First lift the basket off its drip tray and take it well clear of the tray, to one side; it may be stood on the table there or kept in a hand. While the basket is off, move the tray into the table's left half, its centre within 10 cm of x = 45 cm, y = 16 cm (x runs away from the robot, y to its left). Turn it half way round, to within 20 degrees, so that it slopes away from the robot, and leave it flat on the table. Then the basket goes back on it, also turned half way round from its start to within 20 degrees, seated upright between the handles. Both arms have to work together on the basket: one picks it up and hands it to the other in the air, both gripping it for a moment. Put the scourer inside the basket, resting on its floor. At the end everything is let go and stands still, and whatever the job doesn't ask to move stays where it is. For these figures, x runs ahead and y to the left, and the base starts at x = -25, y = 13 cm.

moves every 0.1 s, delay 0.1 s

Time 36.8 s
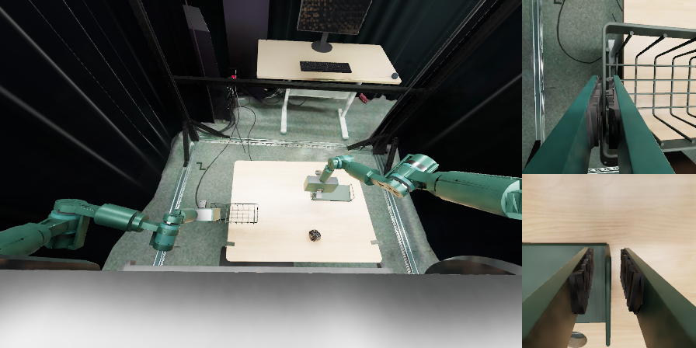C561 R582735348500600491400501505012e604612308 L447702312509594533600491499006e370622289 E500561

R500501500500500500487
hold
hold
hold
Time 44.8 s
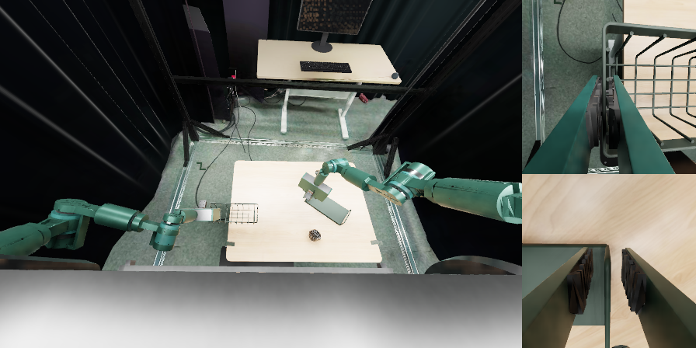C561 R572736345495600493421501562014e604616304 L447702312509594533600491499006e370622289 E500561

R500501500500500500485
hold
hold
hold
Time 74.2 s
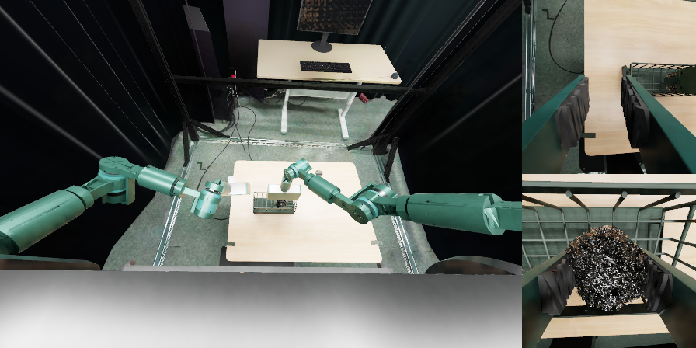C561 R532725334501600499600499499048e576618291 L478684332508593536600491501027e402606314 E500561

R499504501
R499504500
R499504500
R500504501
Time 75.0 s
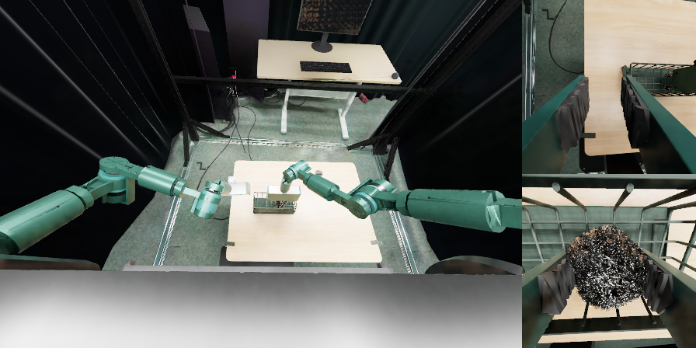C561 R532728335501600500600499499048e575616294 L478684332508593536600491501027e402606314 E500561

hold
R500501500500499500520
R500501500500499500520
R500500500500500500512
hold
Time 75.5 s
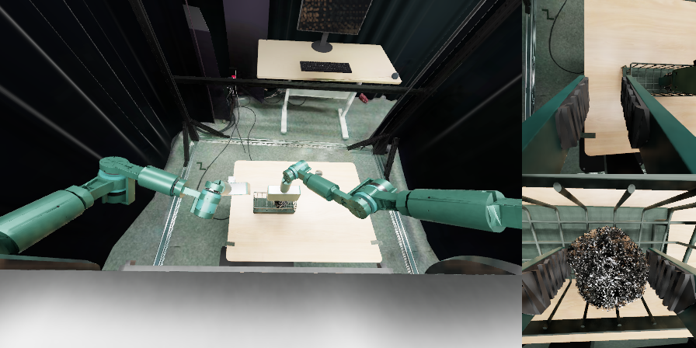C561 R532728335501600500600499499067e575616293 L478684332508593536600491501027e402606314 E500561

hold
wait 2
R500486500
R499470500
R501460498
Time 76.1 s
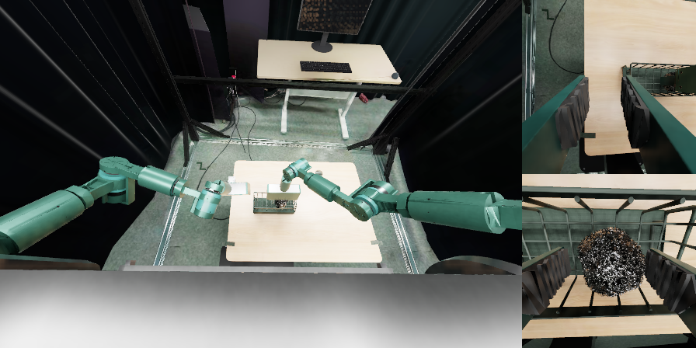C561 R531721335501600500600499500067e578618292 L478684332508593536600491501027e402606314 E500561

R502453498
R501450499
R501450500
R501472500
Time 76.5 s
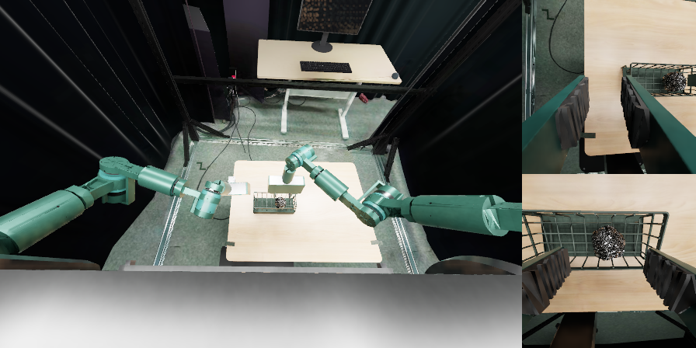C561 R532700335501600500600499499067e583622290 L478684332508593536600491501027e402606314 E500561

R500494500
hold
hold
hold
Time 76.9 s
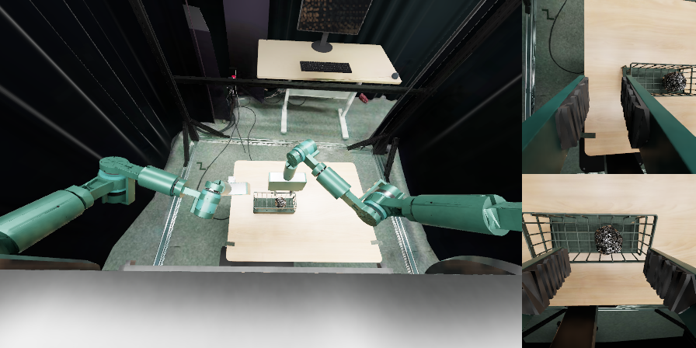C561 R531698335501600500600499500067e584622290 L478684332508593536600491501027e402606314 E500561

hold
hold
hold
hold
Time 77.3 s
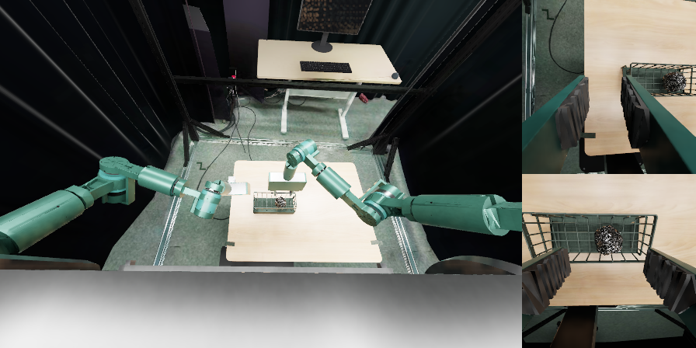C561 R531698335501600500600499499067e584622290 L478684332508593536600491501027e402606314 E500561

hold
hold
hold
hold
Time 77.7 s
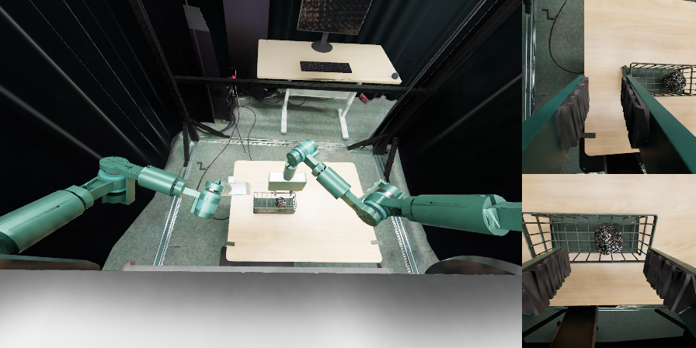C561 R531698335501600500600499499067e584622290 L478684332508593536600491501027e402606314 E500561

hold
hold
hold
hold
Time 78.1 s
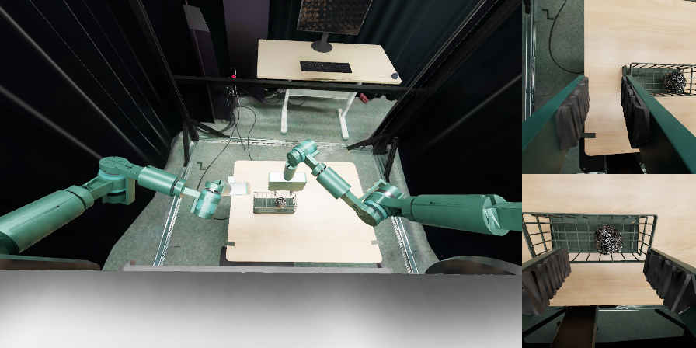C561 R531698335501600500600499499067e584622290 L478684332508593536600491501027e402606314 E500561

done
